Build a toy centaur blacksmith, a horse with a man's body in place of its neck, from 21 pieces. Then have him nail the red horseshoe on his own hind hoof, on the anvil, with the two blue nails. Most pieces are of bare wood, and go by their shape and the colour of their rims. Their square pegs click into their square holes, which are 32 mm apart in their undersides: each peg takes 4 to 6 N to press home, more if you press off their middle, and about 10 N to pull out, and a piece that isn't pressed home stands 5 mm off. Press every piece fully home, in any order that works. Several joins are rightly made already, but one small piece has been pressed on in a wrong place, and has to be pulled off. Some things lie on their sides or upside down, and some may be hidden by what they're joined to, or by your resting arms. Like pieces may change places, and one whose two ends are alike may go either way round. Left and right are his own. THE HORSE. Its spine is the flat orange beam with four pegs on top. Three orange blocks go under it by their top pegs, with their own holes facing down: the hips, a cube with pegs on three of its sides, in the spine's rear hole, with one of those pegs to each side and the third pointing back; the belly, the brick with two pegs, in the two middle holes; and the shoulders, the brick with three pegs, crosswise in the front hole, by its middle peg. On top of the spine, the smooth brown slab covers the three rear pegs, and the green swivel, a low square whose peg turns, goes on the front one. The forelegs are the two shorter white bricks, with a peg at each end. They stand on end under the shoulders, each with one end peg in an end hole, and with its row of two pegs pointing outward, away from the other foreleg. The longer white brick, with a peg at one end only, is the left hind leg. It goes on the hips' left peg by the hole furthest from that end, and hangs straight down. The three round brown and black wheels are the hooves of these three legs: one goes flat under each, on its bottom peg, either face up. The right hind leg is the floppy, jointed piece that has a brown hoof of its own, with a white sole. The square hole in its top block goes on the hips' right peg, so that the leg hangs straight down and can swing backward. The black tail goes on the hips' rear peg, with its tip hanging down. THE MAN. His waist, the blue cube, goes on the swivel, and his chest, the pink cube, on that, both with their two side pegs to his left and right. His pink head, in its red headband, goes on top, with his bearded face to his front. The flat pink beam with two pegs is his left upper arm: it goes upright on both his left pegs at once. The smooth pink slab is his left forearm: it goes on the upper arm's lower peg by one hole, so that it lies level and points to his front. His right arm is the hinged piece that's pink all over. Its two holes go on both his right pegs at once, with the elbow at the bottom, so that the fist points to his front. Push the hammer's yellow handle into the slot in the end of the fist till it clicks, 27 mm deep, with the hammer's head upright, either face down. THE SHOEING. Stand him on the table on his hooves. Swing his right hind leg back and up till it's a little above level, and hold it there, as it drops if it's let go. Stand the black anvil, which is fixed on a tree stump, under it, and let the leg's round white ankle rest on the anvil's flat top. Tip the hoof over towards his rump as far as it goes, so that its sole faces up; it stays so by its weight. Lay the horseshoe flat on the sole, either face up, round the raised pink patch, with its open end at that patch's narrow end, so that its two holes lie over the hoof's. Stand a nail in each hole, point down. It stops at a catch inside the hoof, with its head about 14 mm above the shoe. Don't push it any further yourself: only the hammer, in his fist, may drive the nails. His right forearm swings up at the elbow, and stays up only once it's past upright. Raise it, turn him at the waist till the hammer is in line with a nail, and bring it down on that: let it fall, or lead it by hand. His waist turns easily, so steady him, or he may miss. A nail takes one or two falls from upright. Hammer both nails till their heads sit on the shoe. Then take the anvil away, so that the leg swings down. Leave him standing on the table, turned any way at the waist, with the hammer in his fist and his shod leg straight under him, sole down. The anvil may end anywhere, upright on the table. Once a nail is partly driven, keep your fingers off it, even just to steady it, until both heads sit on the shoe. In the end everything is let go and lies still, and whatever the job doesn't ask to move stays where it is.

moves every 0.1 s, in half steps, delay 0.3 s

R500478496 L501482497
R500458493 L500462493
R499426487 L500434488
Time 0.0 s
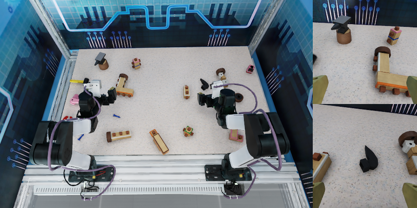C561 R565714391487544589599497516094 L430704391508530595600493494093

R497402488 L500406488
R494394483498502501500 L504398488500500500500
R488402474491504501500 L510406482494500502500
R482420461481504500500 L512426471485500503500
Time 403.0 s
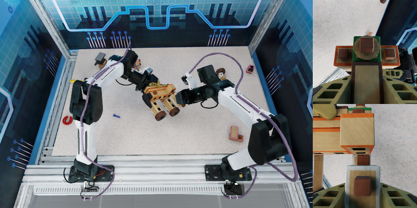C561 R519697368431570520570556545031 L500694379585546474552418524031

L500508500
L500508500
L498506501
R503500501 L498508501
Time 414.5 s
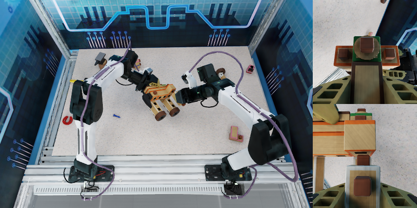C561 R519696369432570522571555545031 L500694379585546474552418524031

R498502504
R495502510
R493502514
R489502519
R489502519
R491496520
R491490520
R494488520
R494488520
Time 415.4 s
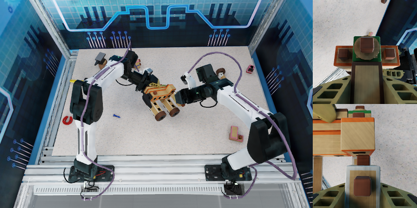C561 R519698369432571520571555544031 L500694379585546473552418524031

R494488520
R494488520
R494488520
R495490518
R494492513
R498492511
R497492509
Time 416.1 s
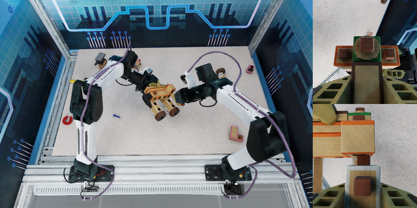C561 R518698370432571520571555544031 L500694379585546474552418524031

R497492509
R497492509
R497492509
R497492509
R497492509
R497492509
R498492508
R498492508
R500494507
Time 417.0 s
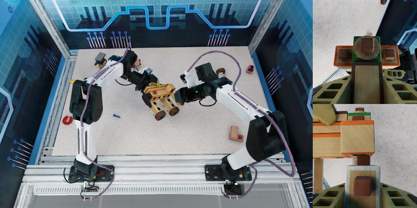C561 R518698370432571520571555544031 L500694380585546474552418524031

R499494506
R499494506
R499494506
R499494506
R503492501
R505492497
R508492490
R512492485
R514492481
R515494479
R513500480
R513508480
R513512482
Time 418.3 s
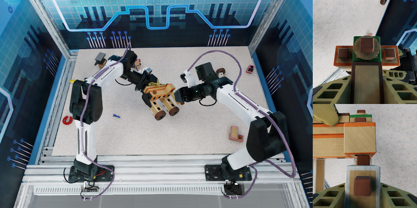C561 R518696371432570521571555545031 L500694380585546474551418525031

R513514482
R513514482
R513514482
R511514481
R511514481
R510510482
R509506485 L498500504
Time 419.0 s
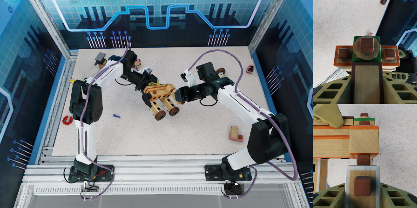C561 R518695370432570522570555545031 L500694379585546474552418525031

R509506485 L498500504
R509506485 L498500504
R509506485 L498500504
R509506485 L498500504
R507506486 L498500504
R506508491 L498500504
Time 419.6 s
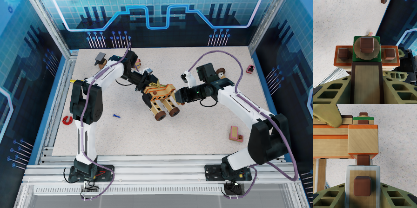C561 R518696370432570522571555545031 L500694379585546473552418525031

R503508493 L498500504
R504506495 L498500504
R504506495
R502506496
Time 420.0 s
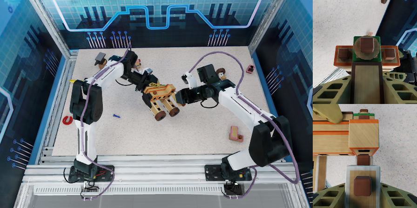C561 R519696368432570522571555545031 L500694379585546473552418525031

R502506496
R501506494
R501506494
R502506496
R502506496
R503508498
R503510501
R500510504494498499490
R499510506
R498510504
R498510504
R498508504
R498508504
R498510504
R498508504
R498510504
R498510504
R498510504
R498508504
R498508504
R498504504
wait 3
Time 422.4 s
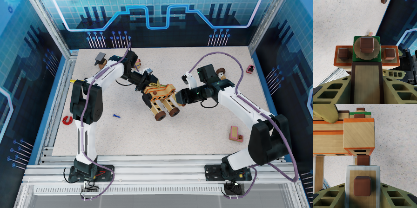C561 R519697369432570522571555544031 L500695379585546473552418525031

hold
hold
R500502496
R498502494
R500502496
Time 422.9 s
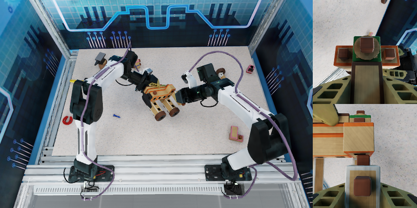C561 R519696370432570522571554545031 L500695379585546473552418525031

hold
hold
hold
hold
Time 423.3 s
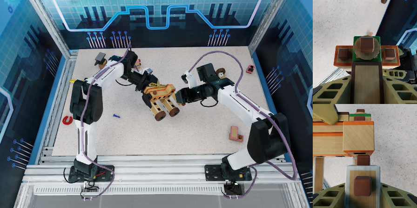C561 R519697369432571521571555545031 L500694379585546473552418525031

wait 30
R496500505
R495498510
R491498515
R489496516
R491496513
R492494510
R494492509506502501490
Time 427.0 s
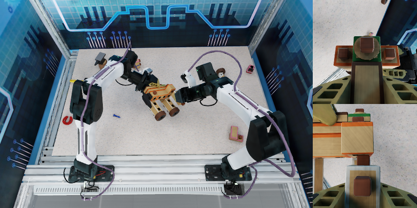C561 R519697370432571519571555544031 L500695379585546474552418524031

R494492509507502503490
R494492509507502503490
R494492509507502503490
R494492509507502503490
R494492509506502501490
R497492509507502503490
R497492509507502503490
R497492509506502501490
R497492509506502501490
R497492509506502501490
R497492509506502501490
R497492509506502501490
R497492509506502501490
R495494508506502501490
R497494507
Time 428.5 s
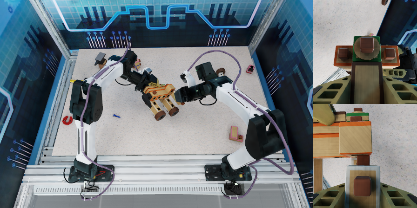C561 R519698371432571519571556543031 L500695380585546474552418525031

R497494507
R497494507 L502502496
R497494507
R497494507 L502502496
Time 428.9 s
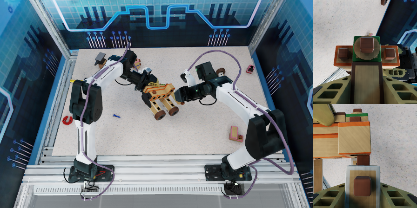C561 R518698371432571519571556543031 L499694380585546474552418525031

R497494507 L502502496
R497494507 L502502496
R499494506
R500496500
R504496495 L502502496
R507496488 L502502496
R511498484 L502502496
R512500478 L501502497
R510504479 L501504497
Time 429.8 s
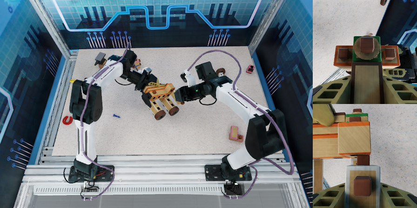C561 R518697371432571520571556543031 L499694380585546475551418524031

R510504482 L497506499
R508506483 L496506500
R508508483 L496506500
R508508483 L496506500
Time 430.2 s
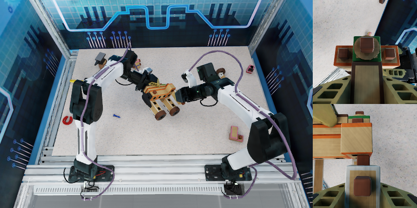C561 R519696371432570523571555544031 L500694379586544474550417524031

R508508483 L496506500
R508508483 L496506500
R508508483 L496506500
R507508486 L496506500
R506508487 L495506503
R504510488494498499490 L493506504
R504510488494498499490 L493506504
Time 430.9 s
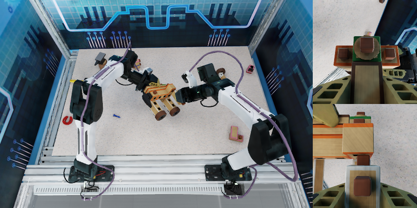C561 R519696370432569523571554545031 L500694379586544473550417524031

R504510488494498499490 L493506504
R504508488494498499490 L493506504
R502508489494498499490 L493506504
R502508489494498499490 L493506504
R502508489494498499490 L493506504
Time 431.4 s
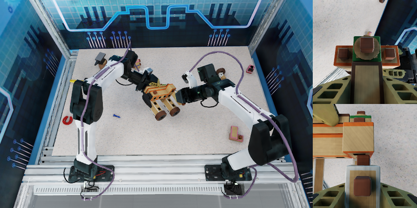C561 R519696370432569523571554545031 L500694379586544473551417524031

R503508491494498499490 L495506503
R503508491494498499490 L495506503
R502508489494498499490 L497504502
R502508489494498499490 L497504502
R502506489494498499490 L497502502
R502508489494498499490 L497504502
R502508489494498499490
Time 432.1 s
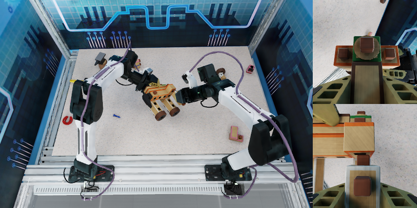C561 R519696370432569523571554545031 L500694379585545473551418524031

R502508489494498499490
R503508491494498499490
R502506492
R500504493
R500504496
R500504496
R501504497
R501504497
R500504496
R500504496
R500504496
R500504496
R500504496
R500504496
R499504498
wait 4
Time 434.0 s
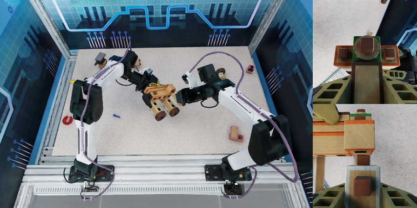C561 R520696369432570522571555544031 L500695379585546474552418524031

hold
hold
hold
hold
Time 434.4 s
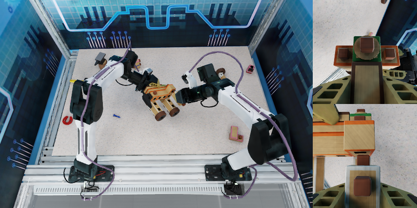C561 R519697369432570521571555544031 L500695379585546474552418524031

R500502500
hold
hold
hold
hold
hold
hold
hold
hold
R500504500
hold
hold
R500504500
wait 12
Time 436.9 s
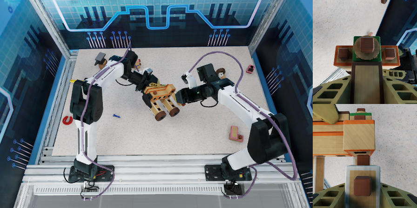C561 R519697369432570521571555544031 L500695379585546474552418524031

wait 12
R498500504
R494498509
R493498514
R491492520
R491484520
R490476518507500503490
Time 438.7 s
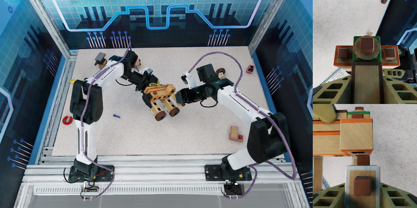C561 R519698369432571520571555544031 L500695379585546474552418524031

R492474517509500503490
R494474516509500503490
R493474514507500503490
R493474514507500503490
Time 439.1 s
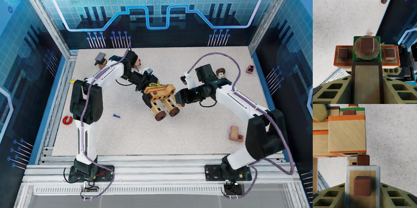C561 R519700370433572519571556543031 L500695379585546474552418524031

R493474514507500503490
R493474514507500503490
R493474514507500503490
R494474513507500503490
R495478510507500503490
R497488507
